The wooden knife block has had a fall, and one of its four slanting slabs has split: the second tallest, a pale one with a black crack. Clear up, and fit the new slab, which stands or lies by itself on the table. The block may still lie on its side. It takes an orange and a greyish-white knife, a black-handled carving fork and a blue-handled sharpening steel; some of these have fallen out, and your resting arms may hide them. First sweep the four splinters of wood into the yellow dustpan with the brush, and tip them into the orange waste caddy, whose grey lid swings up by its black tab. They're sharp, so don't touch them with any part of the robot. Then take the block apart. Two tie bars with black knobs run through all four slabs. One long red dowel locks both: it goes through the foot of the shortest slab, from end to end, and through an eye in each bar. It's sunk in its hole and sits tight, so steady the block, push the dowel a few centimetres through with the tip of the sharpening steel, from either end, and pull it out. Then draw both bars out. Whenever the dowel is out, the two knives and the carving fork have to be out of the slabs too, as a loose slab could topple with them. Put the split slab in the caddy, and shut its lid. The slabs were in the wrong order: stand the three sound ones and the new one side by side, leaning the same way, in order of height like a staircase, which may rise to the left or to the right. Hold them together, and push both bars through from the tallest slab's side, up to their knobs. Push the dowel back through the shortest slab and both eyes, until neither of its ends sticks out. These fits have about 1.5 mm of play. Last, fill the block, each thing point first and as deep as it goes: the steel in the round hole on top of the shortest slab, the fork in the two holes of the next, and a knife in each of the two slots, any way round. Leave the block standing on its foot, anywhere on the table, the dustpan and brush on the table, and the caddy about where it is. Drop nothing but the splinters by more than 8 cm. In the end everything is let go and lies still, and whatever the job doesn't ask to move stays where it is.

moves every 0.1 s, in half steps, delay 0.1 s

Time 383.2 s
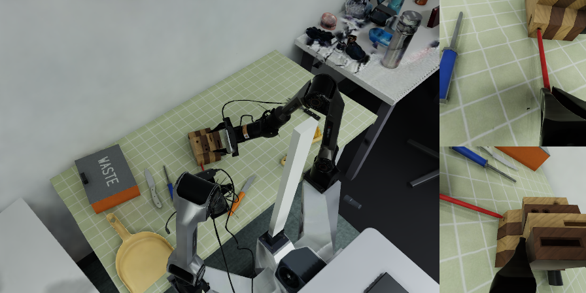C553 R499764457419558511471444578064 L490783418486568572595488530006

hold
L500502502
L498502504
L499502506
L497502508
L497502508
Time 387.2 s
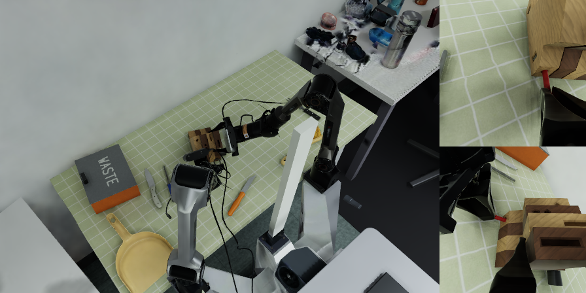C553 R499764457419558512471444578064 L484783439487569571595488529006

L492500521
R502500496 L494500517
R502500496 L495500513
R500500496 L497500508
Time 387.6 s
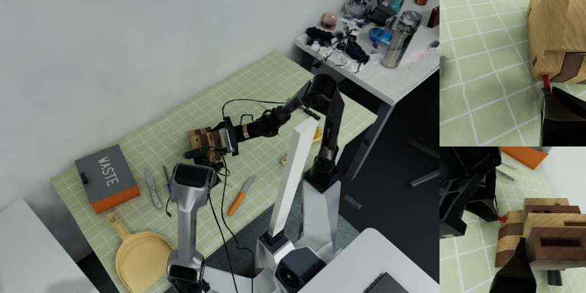C553 R499764458419558512472444578064 L483783441487569571595488529006

R500500496 L497500506
R500500496 L497500506
R500500496 L497500506
R500500496 L497500506
R502500496 L497500506
L499500506
L498500504
hold
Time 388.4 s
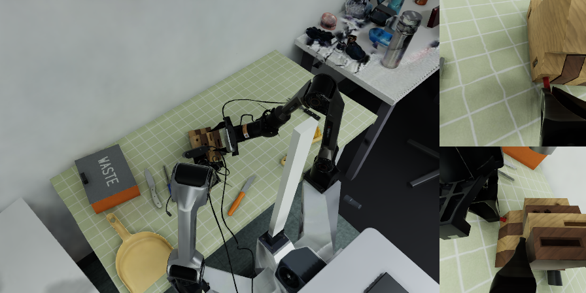C553 R499764458419558512472444578064 L483783442487569571595488529006

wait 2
L498498502500498500514
L498500502500498500514
L500500500500498500510
L500500496
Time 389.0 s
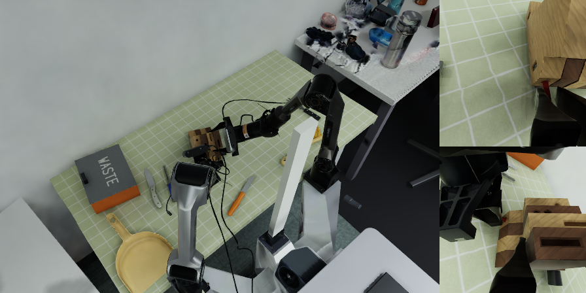C553 R499764458419558512471444578064 L483783443487568572595488529018

L499498494
L501498494
L501498494
L501498494
L499498494
L499498494
L499498494
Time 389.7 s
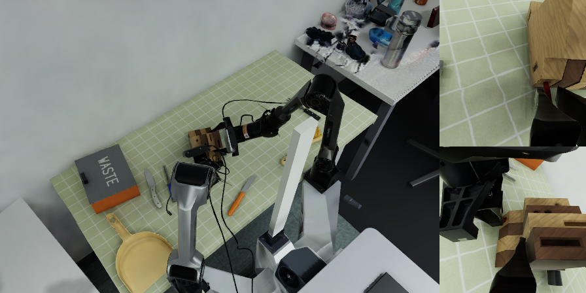C553 R499764457419558511471444578064 L483783443486569572595488529019

L502498496
L502498496
L500498496
L500498496
L500498496
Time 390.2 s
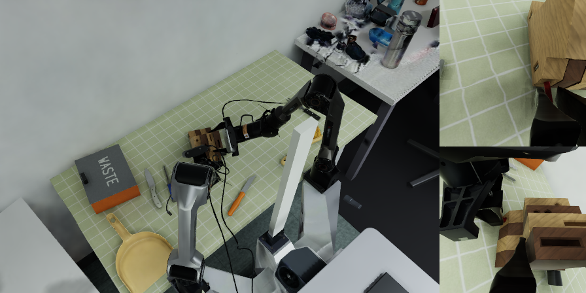C553 R499764457419558511471444578064 L483784443486569571595488530019

L500498496
L500498496
L500498496
L507492473
L513488456
L514486452
L515482458500500498500
L512482464498500496500
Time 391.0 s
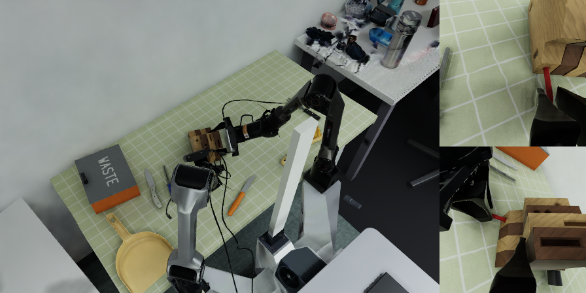C553 R499764457419558511471444578064 L484783437486570570595489530019

L510484469497500494500
L511490471495502495500
L511494476495502495500
L510496481486506486500
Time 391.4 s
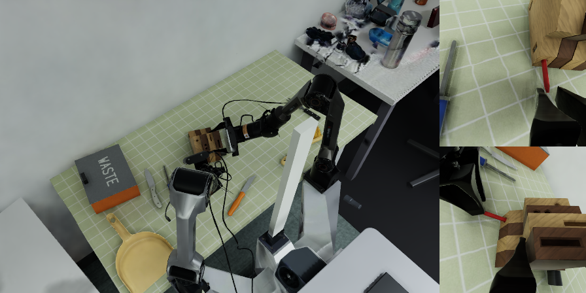C553 R499764457419558511471444578064 L485781433487571569594487531019

L510496483477508475500
L508498487470512467500
L509494491471512463500
L511496491473514459500
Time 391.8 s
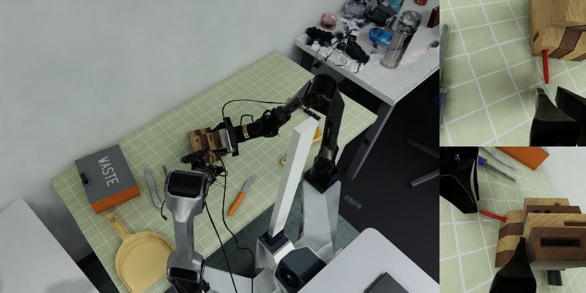C553 R499764457419558511471444578064 L485783431501581558593478529019

L511496491475516457500
L513496492481518456500
L515500490480518454500
L517506490482518454500
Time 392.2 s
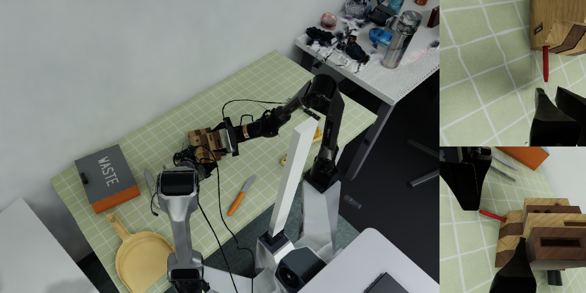C553 R499764457419558511471444578064 L485783431521585549589463527019

L517506490484518452500
L517504492488518449500
L515502492492516449500
L515498494496512464500
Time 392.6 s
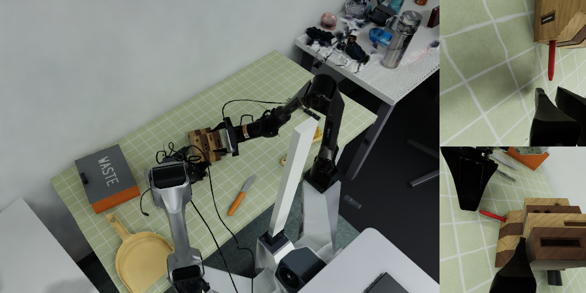C553 R499764457419558511471444578064 L486785431545580539579444525019

L516494496500508480500
L514492498501504490500
L512492499501504494500
L512494497499502494500
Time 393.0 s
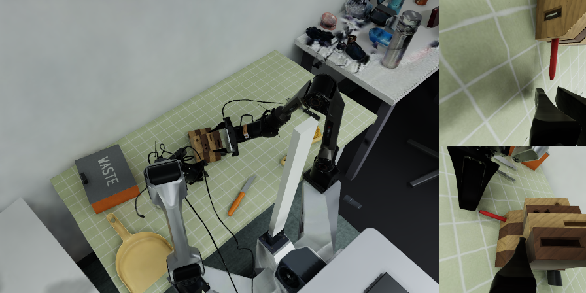C553 R499764457419558511471444578064 L487786430554576537573436523019

L512494497
L512496497
L510496497
L510496497
L510494497
L512494497
L512494497
L510494497
L510494497
L510496499499502494482
L510498501499502494482
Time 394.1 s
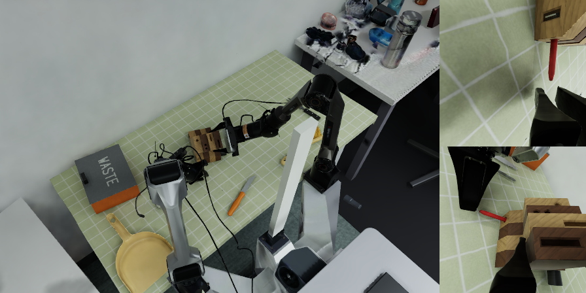C553 R499764457419558511471444578064 L487786431554575537573436523013

L510500501500502496494
L510500503
L510498501
L508498501
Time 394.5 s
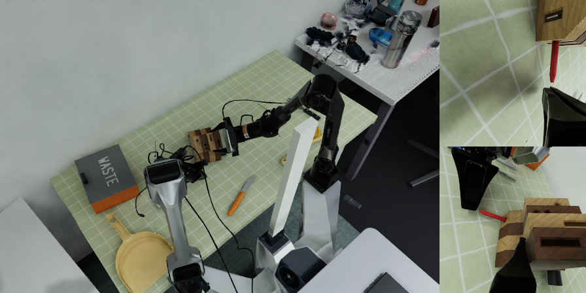C553 R499764457419558511471444578064 L487786431554575537573436523000

L508496499
L508496499
L508496499
L508496499
L508496499
L508496499
L508498499
L508498497
L508498497
L508498497
L508498497
L506498503
L503500512
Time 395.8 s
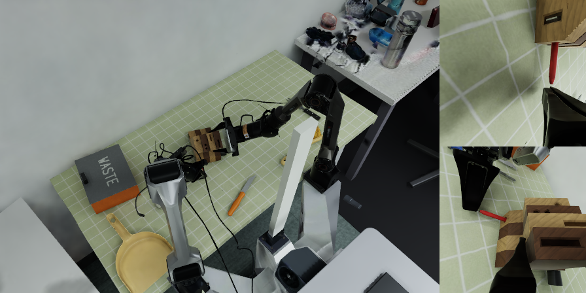C553 R499764457419558511471444578064 L487786432555575537573435523000

L502500516
L500500518
L494498521
L491498527
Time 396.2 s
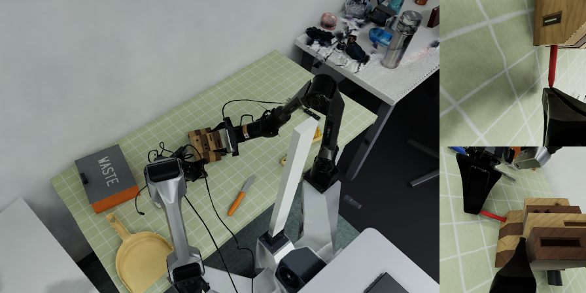C553 R499764457419558511471444578064 L488786433557574536572434522000

L488496530
L486496530
L486496532
L484496532502496504500
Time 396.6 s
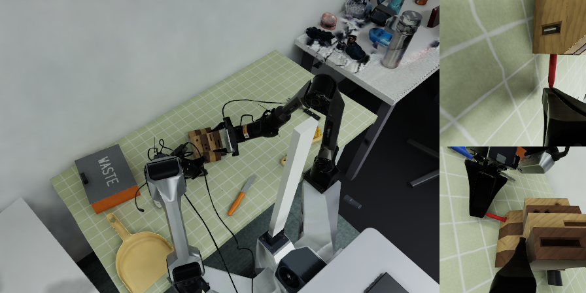C553 R499764457419558511471444578064 L488787435558574534572434522000

L484496534502496504500
L482496534502496504500
L482496534503494506500
L482496534503494506500
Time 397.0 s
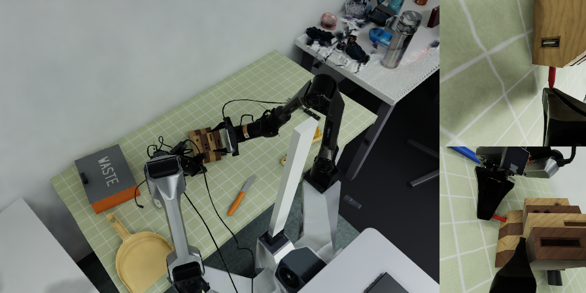C553 R499764457419558512471444578064 L487787438558574534572434522000

L482494534503494506500
L480494535503494506500
L482494532504494503500
L482496532504496503500
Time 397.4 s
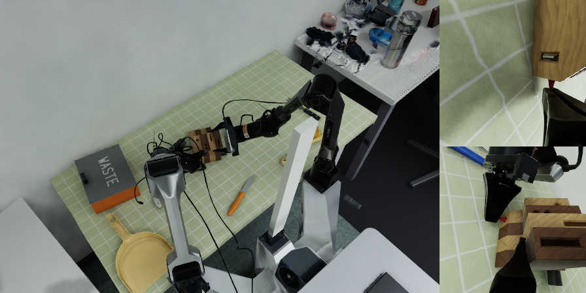C553 R499764458419558512471444578064 L486787442558574534572434523000

L483496528504496503500
L483494528505494505500
L481494528503494506500
L483496526503494506500
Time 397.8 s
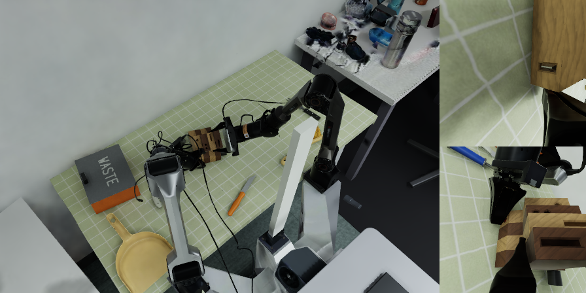C553 R499764458419558512471444578064 L486787444558574534572434522000

L483496522502494504500
L484496518504494503500
L486494518504494503500
L486494518505494505500
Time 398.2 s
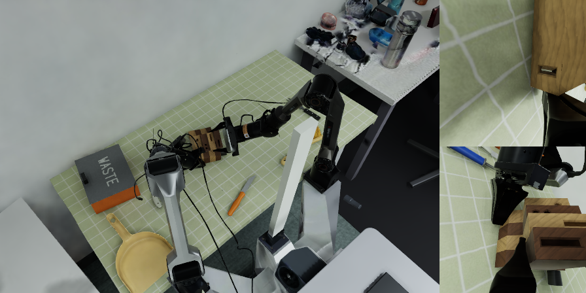C553 R499764458419558512471444578064 L486787444558574533572434522000

L486494518505494505500
L486494518504494503500
L486494518504494503500
L486494518505494505500
L486494518505494505500
L486494518505494505500
L484494518505494505500
L484494518504494503500
L484494518504494503500
L490492501505494505500
L494490485505494505500
L498488468505494505500
L501486460504496503500
L485476462506492517500
L466466470510488531500
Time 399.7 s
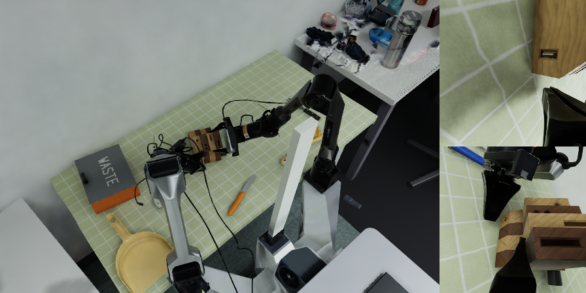C553 R499764457419558511471444578064 L486786439556575535572435523000

L447458476513482543500
L441456475514480547500
L440460471516480546500
L438460469516480546500
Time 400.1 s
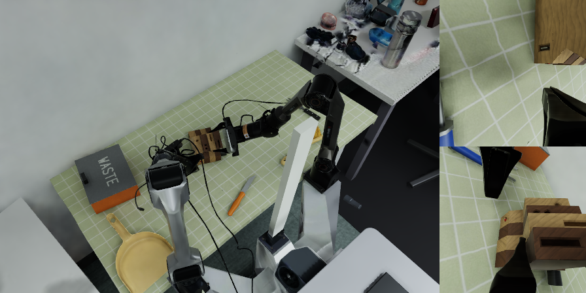C553 R499764457419558511471444578064 L477779434534583545583451527000

L436462468518480546500
L435464466520478546500
L435472462522480548500
L435476460524480547500
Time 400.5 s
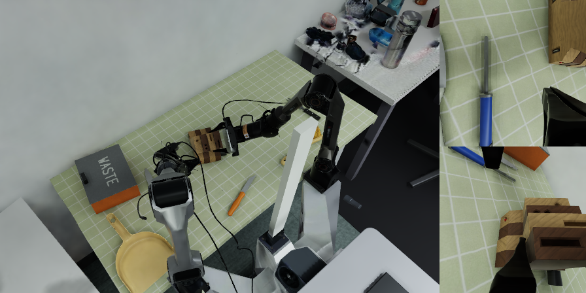C553 R499764457419558511471444578064 L468773427509584554590470532000

L438490451524484547500
L444500450521488544500
L459500465518494534500
L476502471517498526500
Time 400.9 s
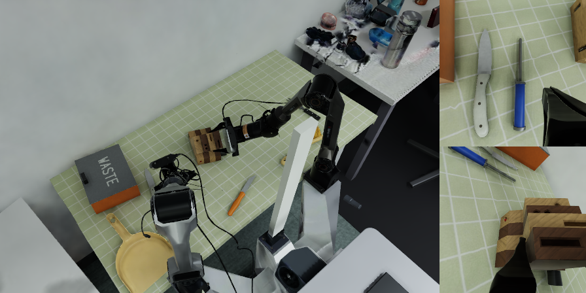C553 R499764457419558511471444578064 L460774419488579560592486536000

L489502475515502520500
L495504476514504516500
L496502482512502515500
L497498488512502513500
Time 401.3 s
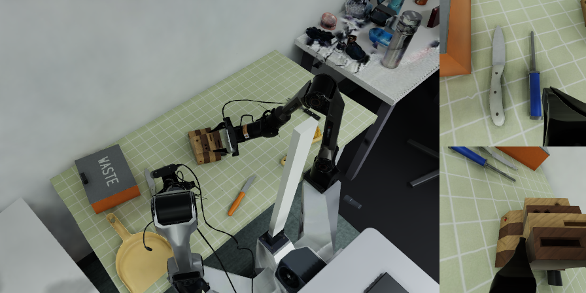C553 R499764457419558511471444578064 L458777413481576563593495535000

L497496492511502511500
L497498490509502509500
L499500490509502509500
L499502490509502509500
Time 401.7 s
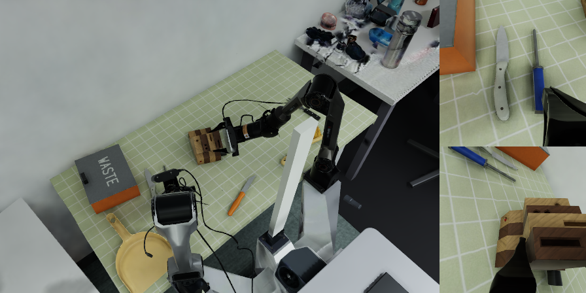C553 R499764457419558511471444578064 L458777411477573565594498534000

L499502492507502507500
L500500496507502505500
hold
L502496502
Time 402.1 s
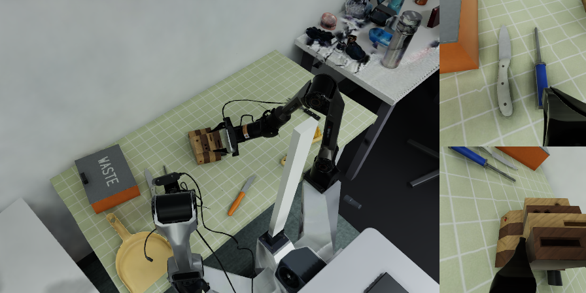C553 R499764457419558511471444578064 L457778409475571566594501534000

L502496504
L502496504
L500496502
L500496502
L500496502
L500496502
L500496502
L500496502
L500496502
L500496502
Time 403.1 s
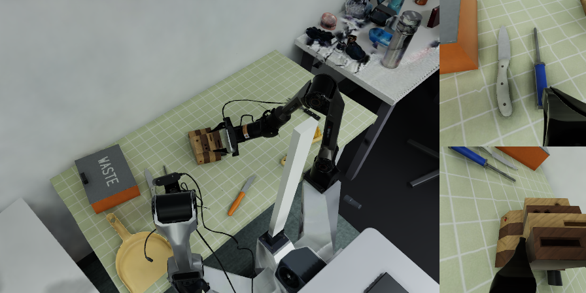C553 R499764457419558511471444578064 L457778409475570567594501534000

L500496502
hold
hold
hold
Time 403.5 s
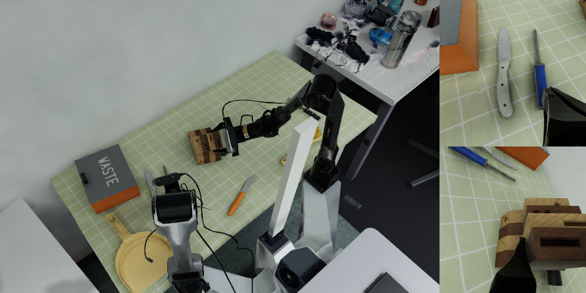C553 R499764457419558511471444578064 L457778409475569568594501534000

L501512510500500500540
L500524518500500500540
L500520518500500500529
L500508516502502500509
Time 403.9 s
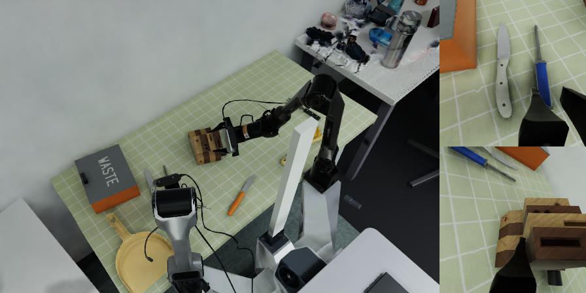C553 R499764457419558511471444578064 L457780410475570567594501534035

L499498512
L496504519
L491510523
L491510523
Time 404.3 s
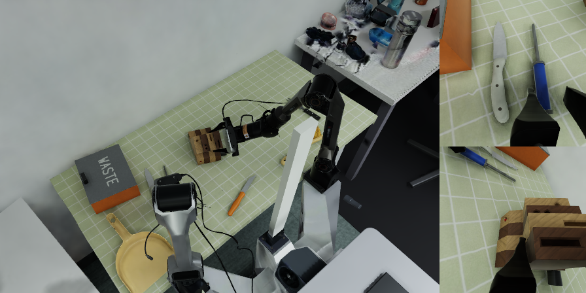C553 R499764457419558511471444578064 L458782412477570567595501532039

L491508521
L490508519
L490508519
L488508520
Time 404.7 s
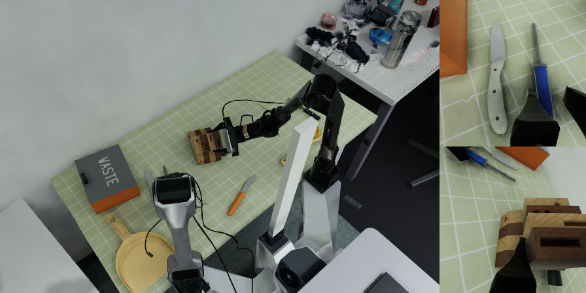C553 R499764457419558511471444578064 L458784414477570567595501532039

L488508520
L490504515
L491500511
L493498509
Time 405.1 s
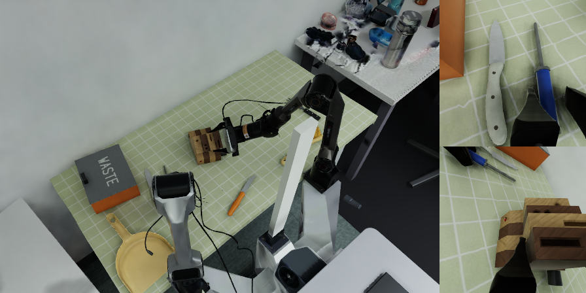C553 R499764457419558511471444578064 L457786416477570567595501532039

L493496509
L493496507
L495496507
L495496507
L495496507
L493496507
L493496507
L493496507
L495496507
L495498505
L495498505
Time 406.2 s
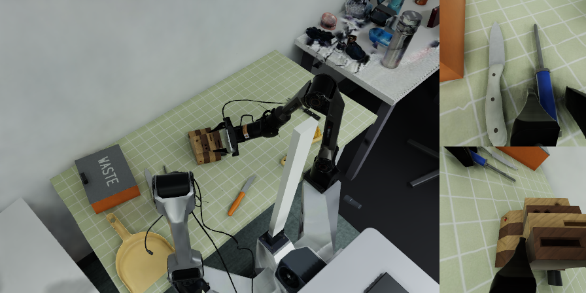C553 R499764457419558511471444578064 L457786416477570568595501532039

L494498503
L494498503
L496498502
L496498502
L497498504
L497498504
L496498502
L496498502
L496498502
L496498502
L496498502502498500469
L496498502502498500469
L496498502502498500482
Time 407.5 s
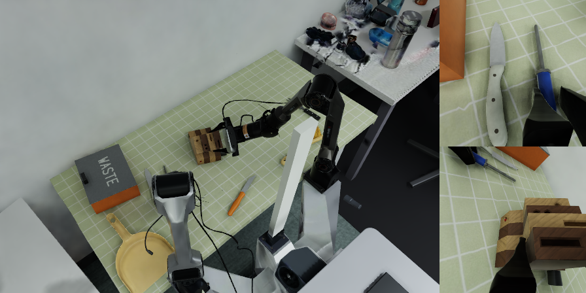C553 R499764457419558511471444578064 L456786416476570568595501532021

L496500502500498500493
L496500502500498500493
L498500502500498500493
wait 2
L496500502
L496500502
hold
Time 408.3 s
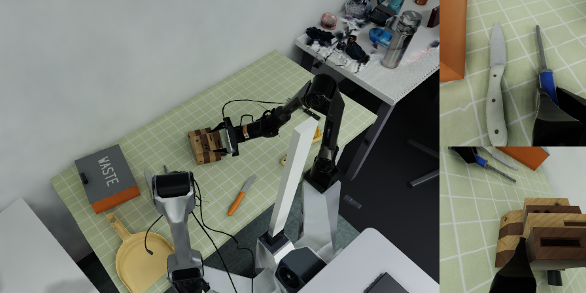C553 R499764457419558511471444578064 L456786416476569568595501533016

hold
hold
hold
hold
hold
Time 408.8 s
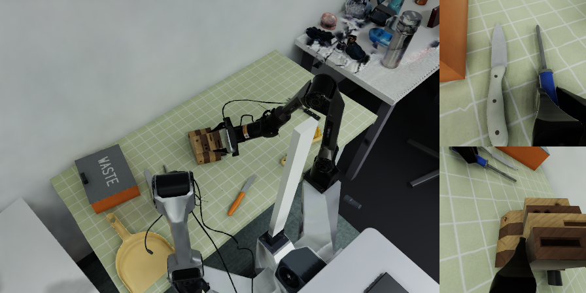C553 R499764457419558511471444578064 L456786417476569568594500533016

hold
L506472497502502500490
L510446497
L537442491507504495490
L565452488511504493490
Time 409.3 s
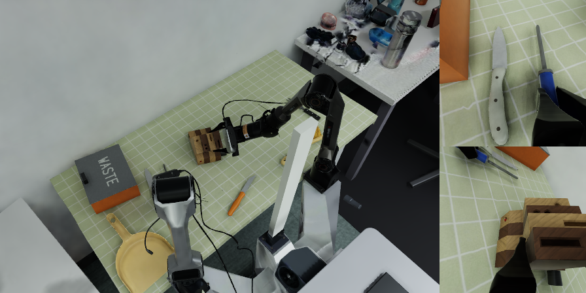C553 R499764457419558511471444578064 L457782416476569568594500533016

L581464484515506490490
L584478480511504489490
L582484482511504489490
L583488484509502489490
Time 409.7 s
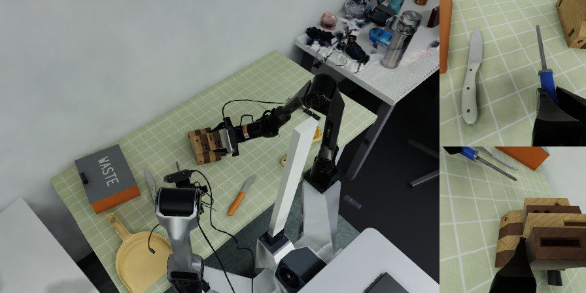C553 R499764457419558511471444578064 L470778414483568572595493529016

L580498482505502491490
L576508483503500494490
L568516482500500496490
L545514486
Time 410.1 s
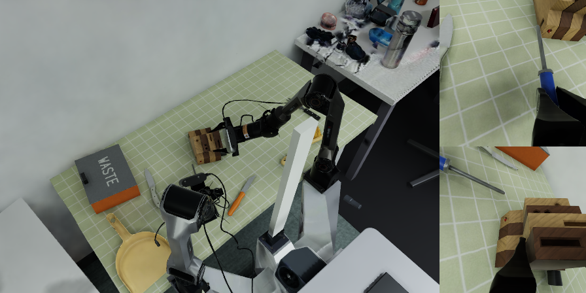C553 R499764457419558511471444578064 L485780411488568572595488527016

L537512493
L534510498500500502490
L528506499
L511506509
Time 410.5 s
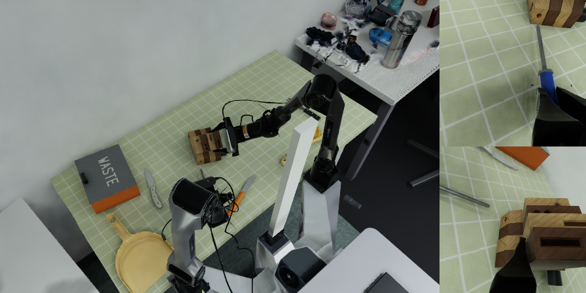C553 R499764457419558511471444578064 L491782409488569571595489528016

L498506518
L495504525
L495502525
L497498523
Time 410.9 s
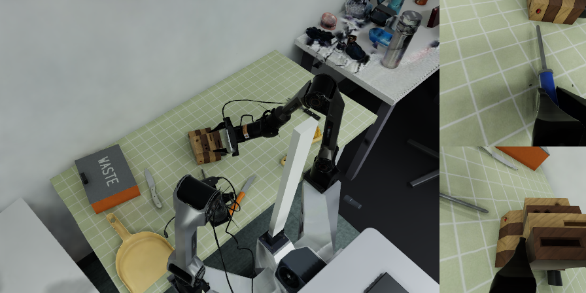C553 R499764457419558511471444578064 L491784411487570570595490528016

L497496523
L495494523
L496494521
L498496514
